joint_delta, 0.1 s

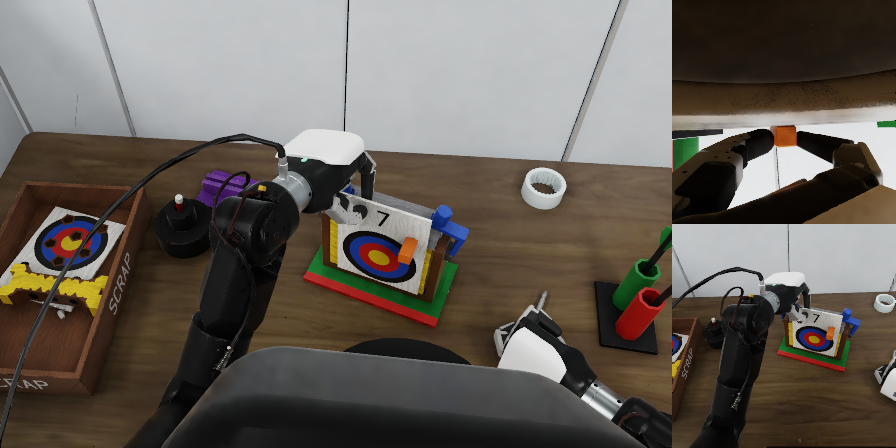R joints -10 -48 42 -1 -123 8 -21, 437 -250 12, 88 -19 -44, 24 97 5, 16, tips -5 125 180, -4 159 176, -14 122 115, -33 124 111, -52 128 109. L joints -34 -3 -3 -9 69 15 -67, 511 2 184, 3 -48 -88, 93 -32 20, 4, tips 9 133 173, 7 155 172, 17 123 114, 36 124 110, 55 128 108. Camera -3 21 815, 61 2 -79, 4 -100 0

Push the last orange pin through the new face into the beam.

R500500500500500500500487m500500500r500500500 L518500499494493489519496t500500500i500500500m500500500
